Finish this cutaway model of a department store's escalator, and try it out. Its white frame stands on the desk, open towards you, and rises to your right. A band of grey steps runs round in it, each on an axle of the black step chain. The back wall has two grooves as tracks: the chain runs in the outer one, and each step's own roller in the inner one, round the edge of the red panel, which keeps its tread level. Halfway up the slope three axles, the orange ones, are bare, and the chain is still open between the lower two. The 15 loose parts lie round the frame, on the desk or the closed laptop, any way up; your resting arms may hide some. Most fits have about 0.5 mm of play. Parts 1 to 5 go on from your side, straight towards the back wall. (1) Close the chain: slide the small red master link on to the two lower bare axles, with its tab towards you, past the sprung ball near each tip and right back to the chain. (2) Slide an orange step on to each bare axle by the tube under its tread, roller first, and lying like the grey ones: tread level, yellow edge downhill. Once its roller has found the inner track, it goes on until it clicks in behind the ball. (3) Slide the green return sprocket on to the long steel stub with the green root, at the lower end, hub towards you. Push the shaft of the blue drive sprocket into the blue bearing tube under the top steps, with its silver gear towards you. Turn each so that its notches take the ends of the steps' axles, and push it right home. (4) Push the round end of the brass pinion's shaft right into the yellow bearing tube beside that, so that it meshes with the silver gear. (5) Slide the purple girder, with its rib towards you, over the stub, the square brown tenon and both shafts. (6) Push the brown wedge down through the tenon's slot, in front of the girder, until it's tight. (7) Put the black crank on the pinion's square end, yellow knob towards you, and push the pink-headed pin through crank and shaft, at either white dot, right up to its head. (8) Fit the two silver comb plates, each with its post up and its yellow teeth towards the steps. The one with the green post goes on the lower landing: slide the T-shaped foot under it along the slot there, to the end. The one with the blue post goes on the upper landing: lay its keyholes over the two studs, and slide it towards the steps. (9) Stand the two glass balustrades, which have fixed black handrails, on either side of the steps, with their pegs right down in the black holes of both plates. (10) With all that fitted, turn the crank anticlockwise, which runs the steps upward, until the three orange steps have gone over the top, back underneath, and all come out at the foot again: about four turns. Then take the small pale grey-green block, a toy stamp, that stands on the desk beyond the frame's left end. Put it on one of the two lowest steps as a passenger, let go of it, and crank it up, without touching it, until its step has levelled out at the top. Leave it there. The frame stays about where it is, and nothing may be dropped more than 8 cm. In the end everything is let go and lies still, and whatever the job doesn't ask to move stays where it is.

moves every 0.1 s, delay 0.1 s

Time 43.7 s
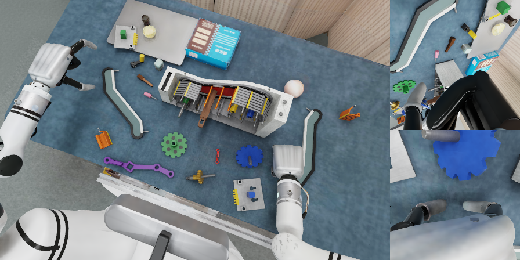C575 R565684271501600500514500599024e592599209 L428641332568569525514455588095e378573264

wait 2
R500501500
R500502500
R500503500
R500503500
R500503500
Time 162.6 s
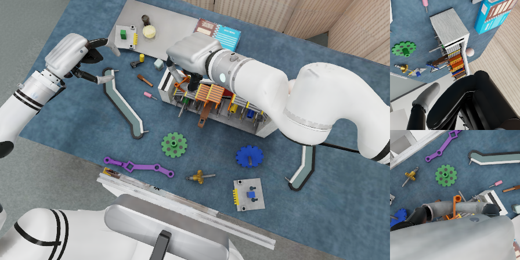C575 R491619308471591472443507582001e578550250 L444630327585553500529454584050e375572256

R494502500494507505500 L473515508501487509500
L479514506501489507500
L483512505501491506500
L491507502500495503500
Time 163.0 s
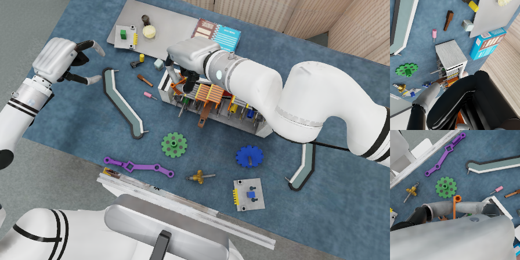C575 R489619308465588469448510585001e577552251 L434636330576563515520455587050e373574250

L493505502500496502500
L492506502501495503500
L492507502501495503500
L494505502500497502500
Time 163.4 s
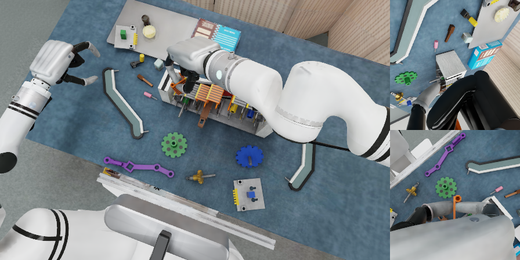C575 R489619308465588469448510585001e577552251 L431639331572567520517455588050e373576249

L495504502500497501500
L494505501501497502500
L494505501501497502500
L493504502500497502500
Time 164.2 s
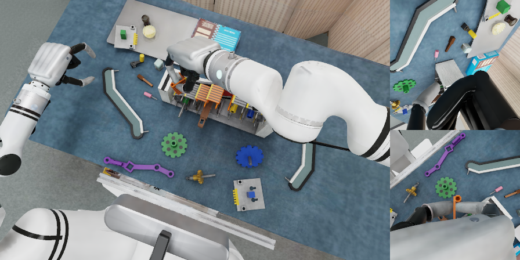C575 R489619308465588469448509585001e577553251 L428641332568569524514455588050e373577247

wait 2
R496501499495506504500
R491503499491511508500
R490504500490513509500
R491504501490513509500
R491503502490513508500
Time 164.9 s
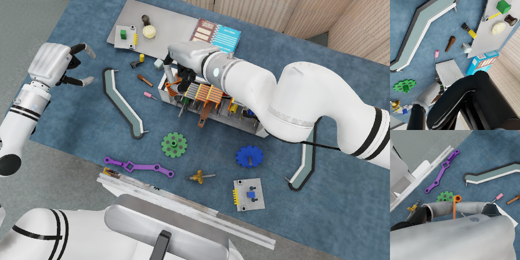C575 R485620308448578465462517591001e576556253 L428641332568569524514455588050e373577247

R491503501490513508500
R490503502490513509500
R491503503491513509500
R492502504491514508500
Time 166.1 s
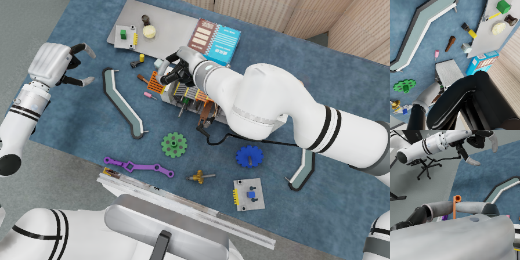C575 R477621314409539488510549587001e568568258 L428641332568569524514455588051e373577247

R496502507494515508500
R498502508494515508500
R499503508494515507500
R500502509494516507500
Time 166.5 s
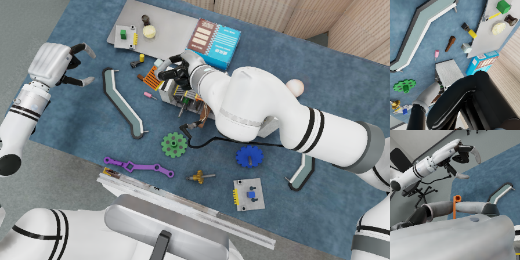C575 R476621318404527507523559578001e564572259 L428641332568569524514455588051e373577247

R500503508494515508500
R501503508495515508500
R503503508495516507500
R503503507495516507500
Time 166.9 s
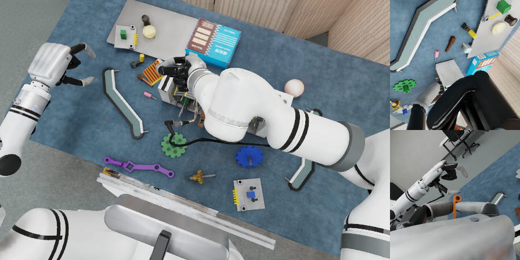C575 R477622322406518528532568565001e561575260 L428641332568569524514455588051e373577247

R504503507495516507500
R505504507496516507500
R505503507496516507500
R506504506496516507500
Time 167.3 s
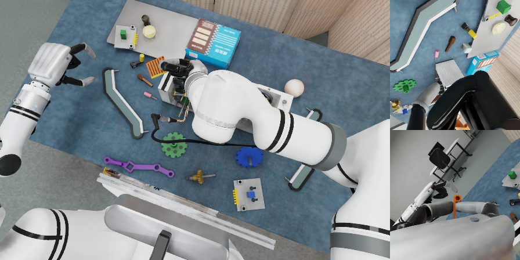C575 R480623325414510550539577551001e556578261 L428641332568569524514455588051e373577247

R507504506497517507500
R508505505497517507500
R508504504497516506500
R510504504497516506500
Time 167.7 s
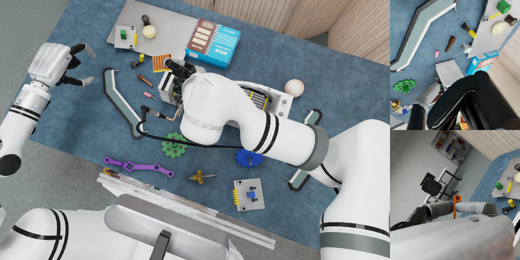C575 R484625328429505570542583537001e552581261 L428641332568569524514455588051e373577247

R510504503497517507500
R511505502498517507500
R510505501498517506500
R511505500498517506500
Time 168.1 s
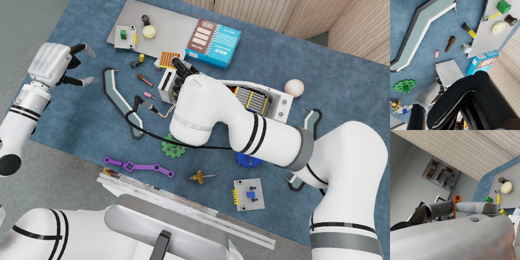C575 R489627330449502586540589522001e548584261 L428641332568569524514455588051e373577247

R511505499499517506500
R513505498499517505500e492498502
R512505497499517505500e492496503
R513504496499517505500
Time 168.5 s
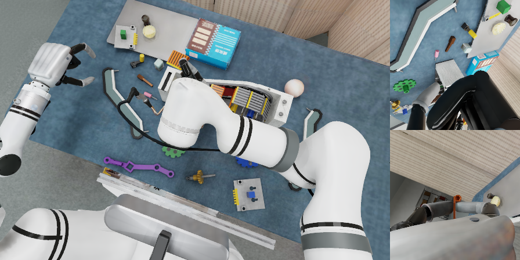C575 R494628330473500596536593510001e544585261 L428641332568569524514455588051e373577247

R513505495499517505500
R512505493500517505500
R512505492501517505500
R512505491501517505500e493496502
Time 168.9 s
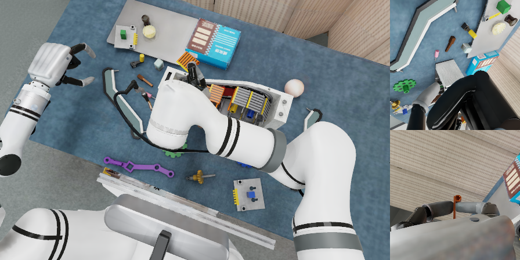C575 R500630327499499600530595501001e541586261 L428641332568569524514455588051e373577247

R513505491500518505500e493493503
R512504490501517504500
R512504488501517504500
R510506486501517504500
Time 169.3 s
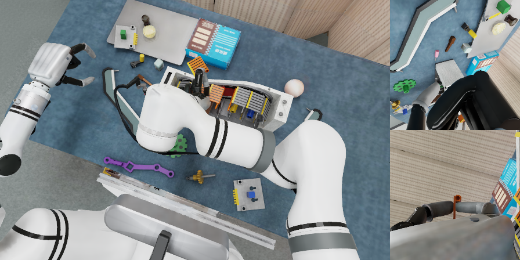C575 R506632323526499597522598495001e537585261 L428641332568569524514455588051e373577247

R511505486502518504500e492496501
R510505484502517504500e493493502
R510504484502516504500
R510504482503517504500
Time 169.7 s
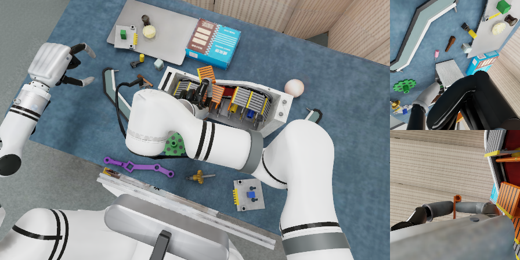C575 R512634317551499586513599493001e533585261 L428641332568569524514455588051e373577247

R508505481503518503500
R507506479503518503500e490494501
R506505478503517503500e492491503
R505505477503516503500
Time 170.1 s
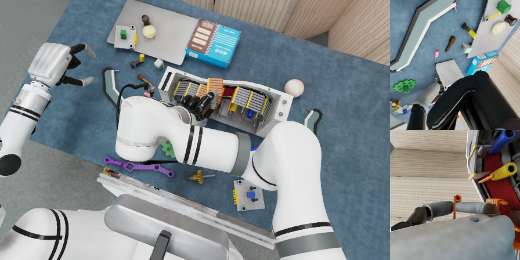C575 R515636308573500569505600495001e530586260 L428641332568569524514455588051e373577247

R504506474504517503500
R500510472502512502500
R497511474501507500500e493498500
R496510478501505500500e494493502
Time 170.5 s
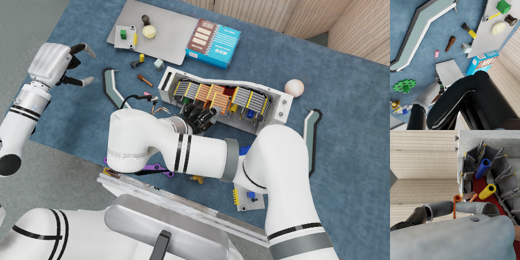C575 R517640297585500552500600499001e527587259 L428641332568569524514455588051e373577247

R497505489
R498504491501501500500
R497505489
R497506490e497491503
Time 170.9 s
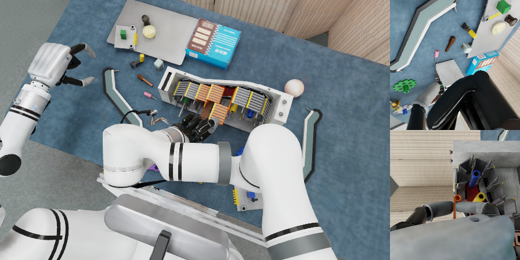C575 R516642292586500550500600500001e525585260 L428641332568569524514455588051e373577247

R498505492500501500500e497486504
R499502494
R499502496
R500504498
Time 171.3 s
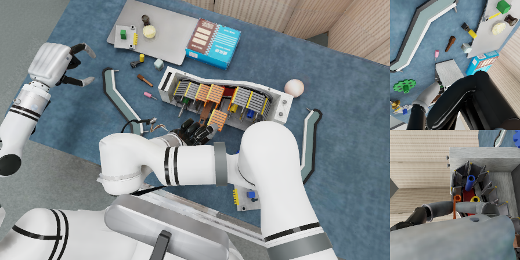C575 R515644290587500549500600500001e524582260 L428641332568569524514455588051e373577247

R500506499e498490502
R501508499e497488503
R501503501
hold
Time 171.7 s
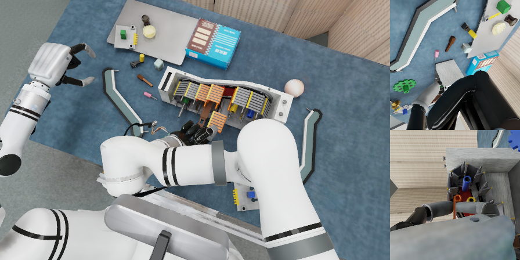C575 R515646289587500550500600499001e524580261 L428641332568569524514455588051e373577247

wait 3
R501500502
R502500503
R503500504501500500500
R504501504e503490503
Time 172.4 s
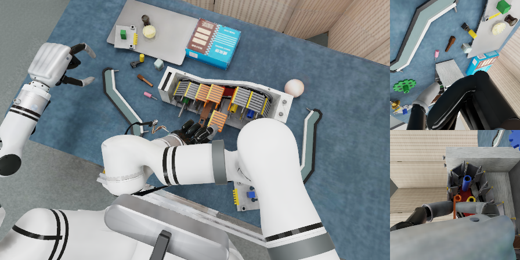C575 R516646290587500549500600500001e524579261 L428641332568569524514455588051e373577247

R503500505501499501500e503488504
R502499505
R502500504
R503501503
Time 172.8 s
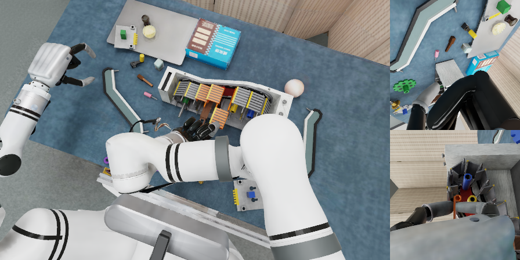C575 R517646292586500550499600501001e525577262 L428641332568569524514455588051e373577247

R502501503
R502500503e499491502
R502500503e499489502
R501499503
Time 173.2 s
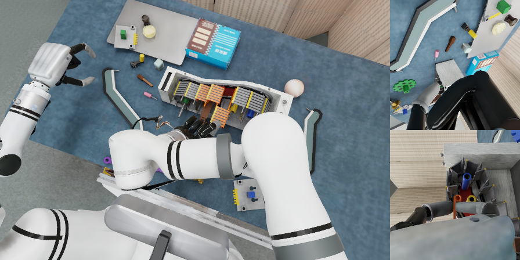C575 R518646294586500550499600501001e525575262 L428641332568569524514455588051e373577247

R501500502
R501500503
R501500502
hold
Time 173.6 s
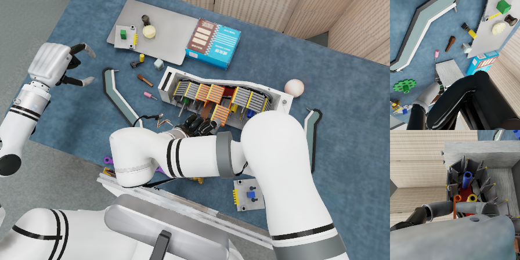C575 R518646294587500550499600501001e525574263 L428641332568569524514455588051e373577247

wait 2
R501501501
R502501502
R503500505
R500500500
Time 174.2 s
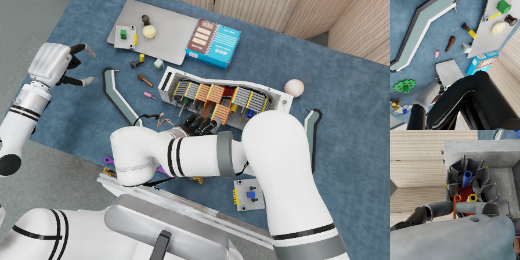C575 R518646296586500551499600501001e526574263 L428641332568569524514455588051e373577247

R500500500
hold
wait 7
R501500503
R502500505
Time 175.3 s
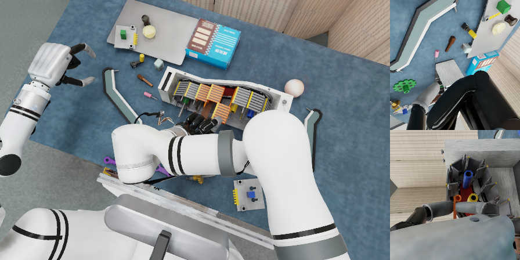C575 R519646296586500550500600501001e526574263 L428641332568569524514455588051e373577247

R502500505
R501500504
R501500503
R501500503
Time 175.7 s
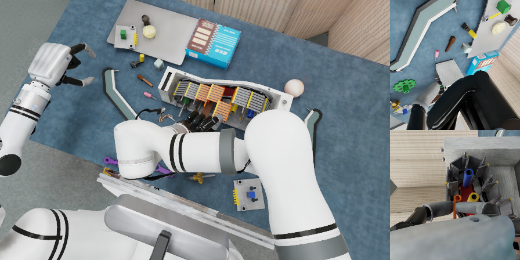C575 R519646297587500550499600501001e526573263 L428641332568569524514455588051e373577247

R502500504e499493501
R502499504e498492501
R500500500
hold
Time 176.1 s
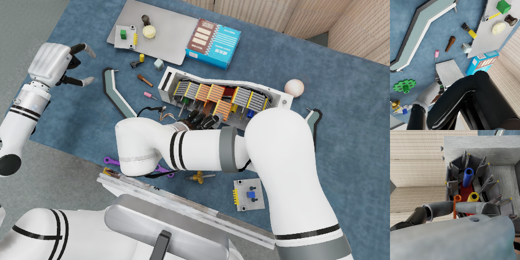C575 R519646298587501550499600500001e526572263 L428641332568569524514455588051e373577247

hold
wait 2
R500500499
R500500499
R499500499
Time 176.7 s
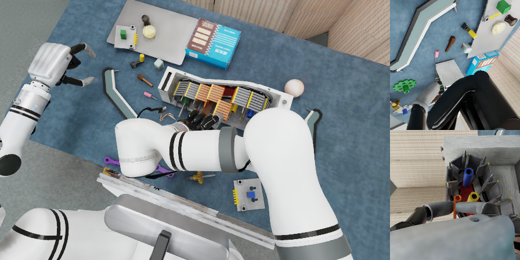C575 R519646298587500550499600501001e526572263 L428641332568569524514455588051e373577247

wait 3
R499500497
R497500494
R497500493
R497500493
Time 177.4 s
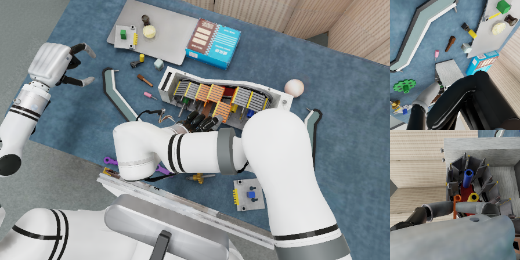C575 R519646296587500550499600501001e525572263 L428641332568569524514455588051e373577247

R497500493
R497500492
R497500492
R496500493e494493500
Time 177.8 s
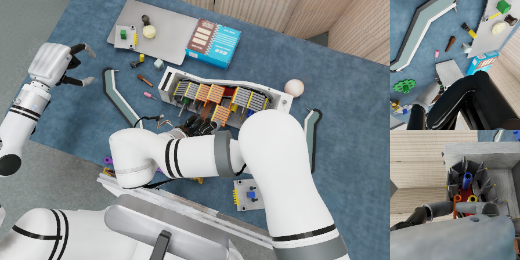C575 R518646293587500550499600501001e524572263 L428641332568569524514455588051e373577247

R496500494e494492500
R497499495
R498499495
R497499494
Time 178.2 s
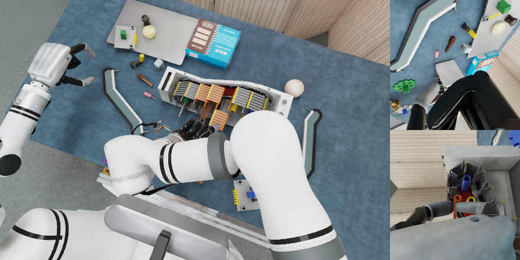C575 R517646290587500550499600501001e522570262 L428641332568569524514455588052e373577247

R498499496
R499500498
hold
hold
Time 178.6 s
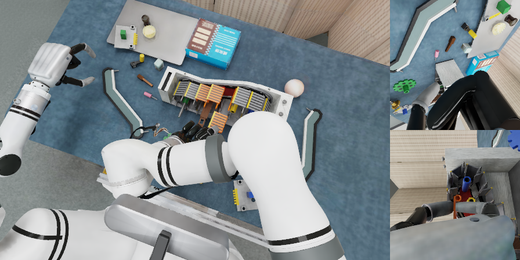C575 R516646289587500550499600501001e523570263 L428641332568569524514455588052e373577247

R499494498496500501500
R498489496492500502500
R500489499488500505500
R502491502485501507500
R503491504484502508500
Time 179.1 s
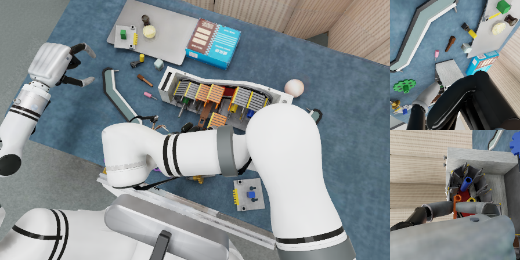C575 R516642289585513551495598483001e527567264 L428641332568569524514455588052e373577247

R502492503483502508500
R503492502483502508500
R503492502484502508500
R502491502484502508500
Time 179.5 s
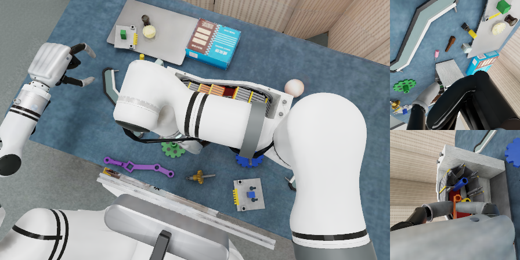C575 R516639290583534545486590459001e532564265 L428641332568569524514455588052e373577247

R502491502484502508500
R501494501491502504500
R500498500497502501500
hold
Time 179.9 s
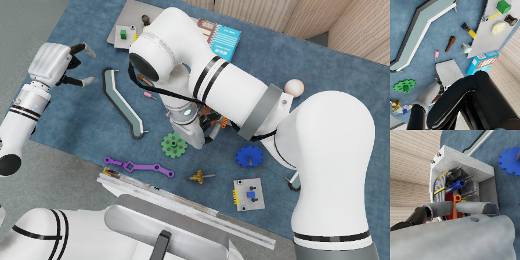C575 R517637291581545538480582447001e532563265 L428641332568569524514455588052e373577247

hold
hold
hold
R500503500507500498500
R500506500513500495500
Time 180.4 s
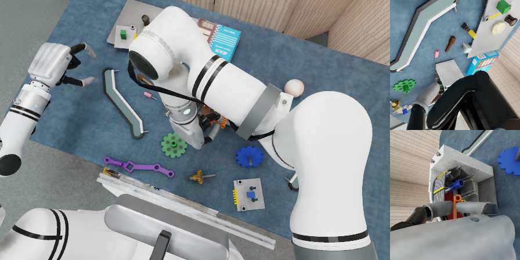C575 R516637290582542538480584450001e532563265 L428641332568569524514455588052e373577247

R501508502515498494500
R502507503516499493500
R501508502516499493500
R500508502515498493500
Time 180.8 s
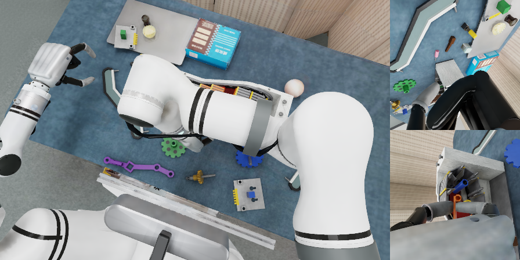C575 R517641290585525546488595471001e532564265 L428641332568569524514455588052e373577247

R499508502515498493500
R499507502515498493500
R499505501509498496500
R500505501509499496500
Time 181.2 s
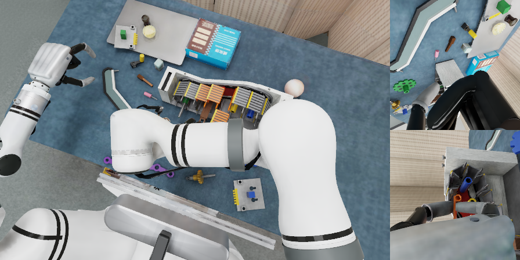C575 R517643290586510550495599489001e526567264 L428641332568569524514455588052e373577247

R500506502513500495500
R499505501508498496500
R500503501503498498500
R501504501
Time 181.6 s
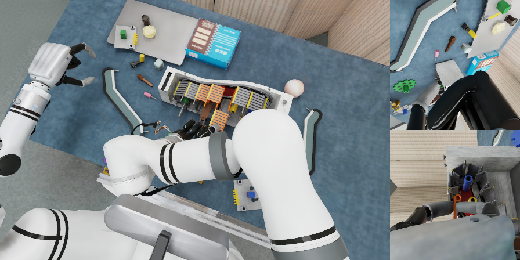C575 R517645291586500551499600501001e523569263 L428641332568569524514455588052e373577247

R500504500
hold
hold
hold
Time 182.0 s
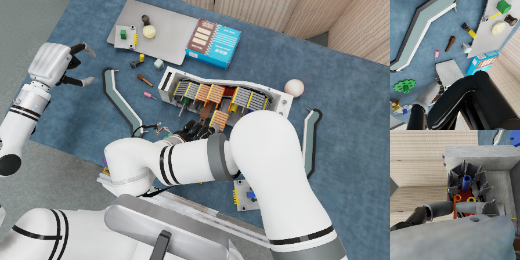C575 R517646291586500551500600501001e522570262 L428641332568569524514455588052e373577247

R501500502
R501500504
R501500504500499499500
R502500504
R502500504
R502500505
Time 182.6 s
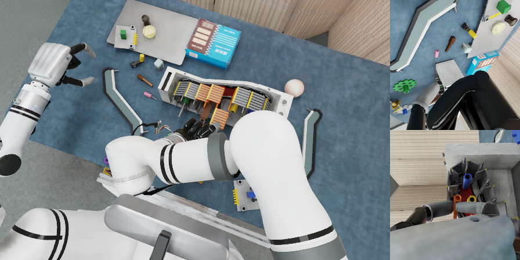C575 R517646292585499552500600501001e523570263 L428641332568569524514455588052e373577247

R502500504
R502499504
R501499503e499493500
R502499503e499493500
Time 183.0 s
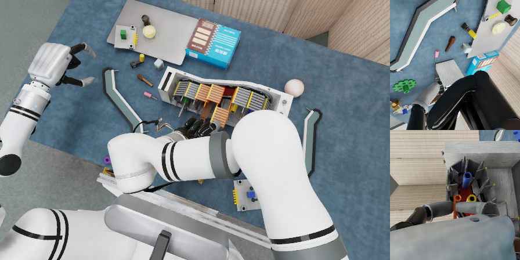C575 R518647293585499552500600501001e523570263 L428641332568569524514455588052e373577247

R502499504
R502499505
R500500500
hold
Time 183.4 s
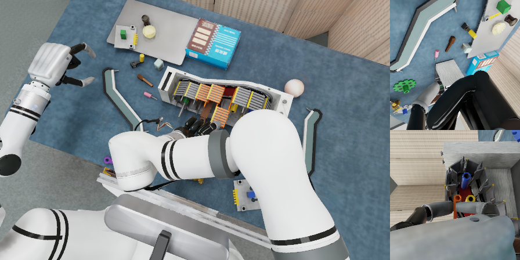C575 R518647293586500552500600500001e523569263 L428641332568569524514455588052e373577247

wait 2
R501498502
R501498503
R501498503
R501498503
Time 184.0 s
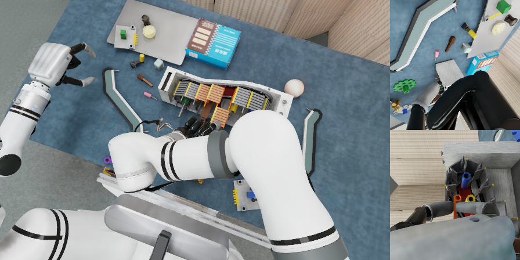C575 R518647293585500552500600500001e522569263 L428641332568569524514455588052e373577247

R501498503
R501498503
R501498503
R501499502
R501499502
R501499502
R500499501
R500499499
R499499498
R499499497499499500500
R498499498500500500500
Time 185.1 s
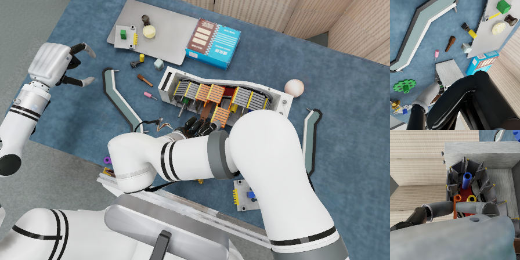C575 R518646293585499552501600501001e522568263 L428641332568569524514455588052e373577247

R499498498
R499498498
hold
hold
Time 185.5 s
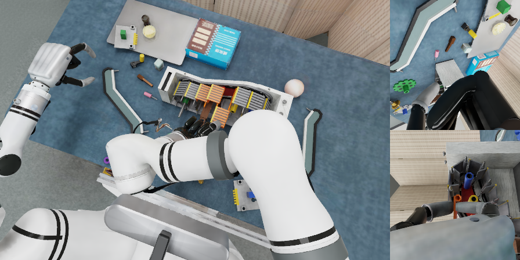C575 R517646293585499552501600502001e522568263 L428641332568569524514455588052e373577247

hold
hold
R500501501
R501501503
R502500503
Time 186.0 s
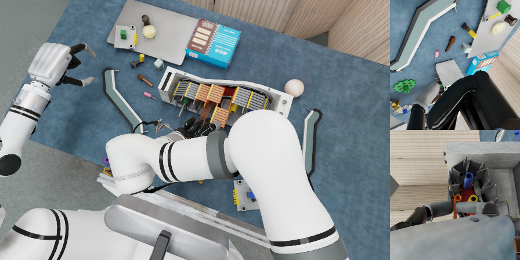C575 R517646293585499552500600501001e522568263 L428641332568569524514455588052e373577247

R502500503
R502500503
R502501503
R502501503
